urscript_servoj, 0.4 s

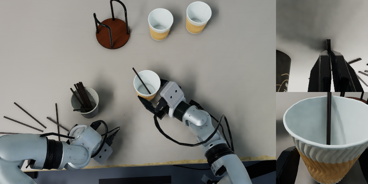R joints -41 -39 46 29 45 -7 26, 379 -44 40, 60 76 -26, 78 -62 0, 62. L joints -82 48 -105 -27 23 57 -68, 253 151 12, 22 31 -93, -81 59 0, 3. Camera 65 -18 939, 32 0 -95, 1 -100 0
servoj([-0.7159, -0.6784, 0.8016, 0.5119, 0.7838, -0.1194, 0.4621]) # right
rq_move(62) # right
servoj([-1.4229, 0.8431, -1.8400, -0.4741, 0.3950, 0.9892, -1.1921]) # left
rq_move(245) # left

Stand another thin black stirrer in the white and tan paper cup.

rq_move(70) # right
servoj([-1.5365, 0.9220, -1.8017, -0.5910, 0.3622, 0.9830, -1.2914]) # left
rq_move(255) # left
